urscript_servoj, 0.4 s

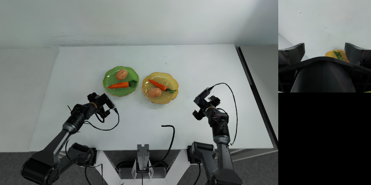R joints -11 48 -30 1 39 -53, 221 -333 169, 60 -11 -79, -51 71 -48, 89. L joints -18 61 -35 -2 34 38, 250 210 151, 53 -17 -83, 73 59 34, 90. Camera -138 2 988, 48 1 -88, -2 -100 -2
servoj([-0.1950, 0.8300, -0.5276, 0.0151, 0.6771, -0.9282]) # right
rq_move(33) # right
servoj([-0.3146, 1.0601, -0.6077, -0.0397, 0.5884, 0.6709]) # left
rq_move(30) # left

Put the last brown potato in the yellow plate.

servoj([-0.1859, 0.8418, -0.5290, 0.0092, 0.6767, -0.9212]) # right
rq_move(29) # right
servoj([-0.0315, 0.8223, -0.5212, -0.0431, 0.6803, 0.6793]) # left
rq_move(29) # left
